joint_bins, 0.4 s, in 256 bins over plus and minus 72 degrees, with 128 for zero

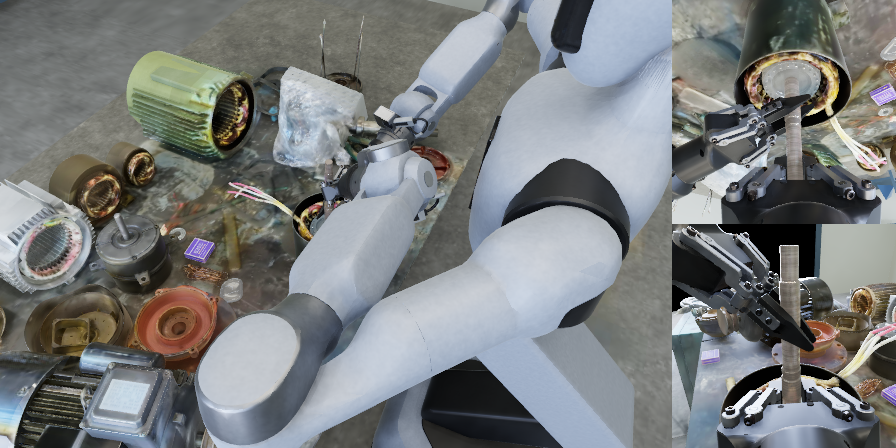R joints -153 -23 83 122 64 12 -9, 378 -9 188, 35 87 -34, 93 -37 0, 19. L joints -27 -42 68 -141 65 -18 59, 382 -31 251, 59 -46 -66, 62 78 0, 16. Camera 100 603 935, 25 -61 -75, -93 -38 0

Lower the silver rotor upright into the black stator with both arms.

128 128 128 128 128 128 128 0 128 128 128 128 128 128 128 0
